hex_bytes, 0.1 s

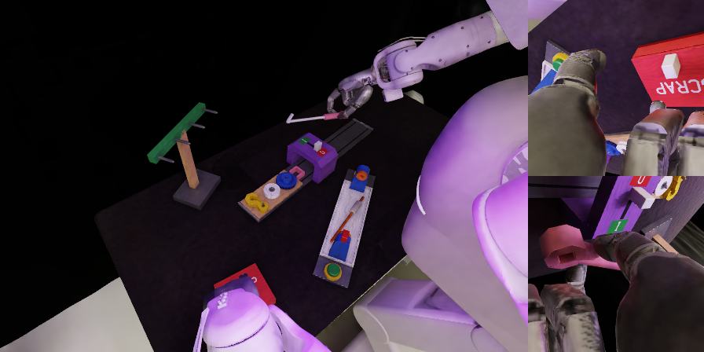R 216 559 736, -35 85 -40, 38 -26 -89, 13, tips -52 -84 193, -47 -102 193, -28 -77 100, -9 -79 93, 10 -87 83. L -11 580 183, 24 97 1, -70 17 69, 60, tips -58 62 199, -56 132 200, -23 75 103, -3 77 97, 16 85 87. Camera 703, 0 75 66, 100 1 0

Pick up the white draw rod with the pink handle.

7CA8207F480A8027CCFFF80080080080080080080080080080080080080080080080080080080080080058C800800800800800800800800800800800800800800800
